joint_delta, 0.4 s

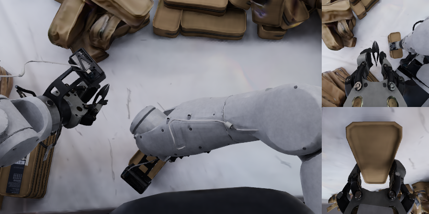R joints 11 -94 -48 -85 -32 -33 33, 331 5 42, 0 0 -100, 70 71 0, 85. L joints 0 -24 5 -120 9 1 -38, 417 131 261, 39 -52 -76, -80 -60 0, 19. Camera 183 13 1051, 25 -2 -97, -9 -100 0

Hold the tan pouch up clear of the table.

R588587534371489550521459 L503500501498503503508498
